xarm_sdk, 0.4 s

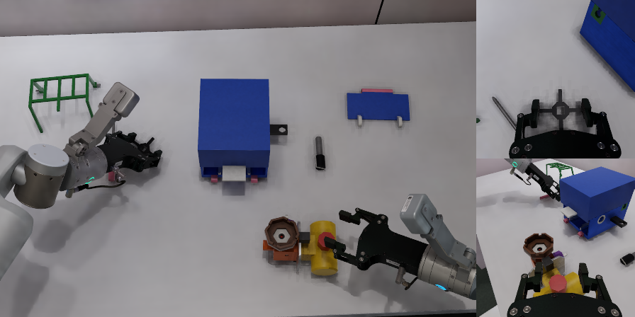R 435 -211 120, 53 79 -30, 81 -58 -9, 46. L 655 104 33, 53 -49 -69, -66 -75 3, 55. Camera 114 -25 1039, 45 -4 -89, -9 -100 0
right.set_servo_cartesian([435.1, -211.4, 120.1, -162.9, -71.8, 38.3])
right.set_gripper_position(563)
left.set_servo_cartesian([654.9, 104.3, 33.4, 177.5, -46.0, -39.7])
left.set_gripper_position(675)

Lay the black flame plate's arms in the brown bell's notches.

right.set_servo_cartesian([401.5, -160.9, 124.8, -113.8, -61.9, -18.6])
right.set_gripper_position(411)
left.set_servo_cartesian([610.9, 85.8, 53.1, 148.5, -48.5, -9.3])
left.set_gripper_position(178)
